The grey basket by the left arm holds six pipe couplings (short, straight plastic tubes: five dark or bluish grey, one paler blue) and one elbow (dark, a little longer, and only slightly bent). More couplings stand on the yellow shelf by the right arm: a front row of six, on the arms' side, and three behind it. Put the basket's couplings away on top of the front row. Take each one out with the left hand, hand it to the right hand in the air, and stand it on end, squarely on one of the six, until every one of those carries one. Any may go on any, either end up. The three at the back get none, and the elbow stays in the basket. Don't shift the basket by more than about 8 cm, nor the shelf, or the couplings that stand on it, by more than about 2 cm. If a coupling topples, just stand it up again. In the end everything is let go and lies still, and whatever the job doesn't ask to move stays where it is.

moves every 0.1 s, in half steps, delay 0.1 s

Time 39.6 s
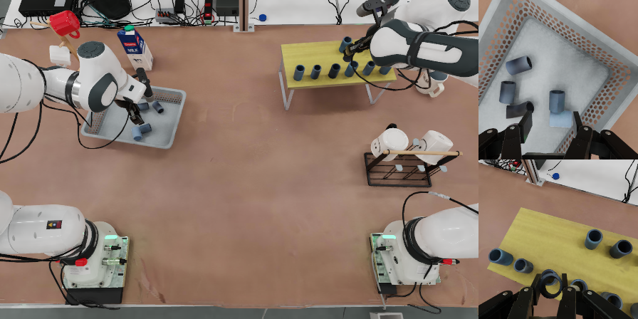C569 R594690415479588542593505536030e633589283 L403739381500600500536500407058e378592296

R614506517508548494490 L491546489
R597510515507542495490 L493534489
R572518511507530498490 L493524489
R553524508507524498490 L493516489
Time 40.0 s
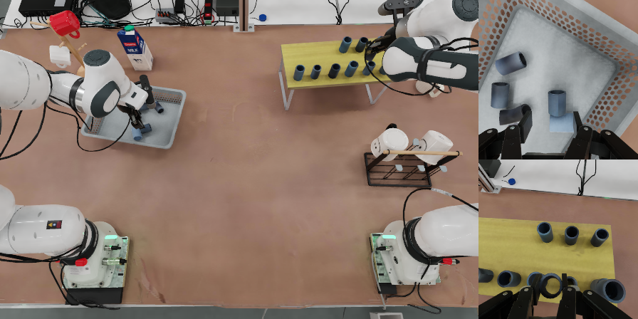C569 R611692418492587548599501514030e634588282 L402744381499600500534500406058e378594301

R530528507504514498490 L495512491
R513530506503510500490 L495508491
R502526510 L496508489
R498522514 L496508489
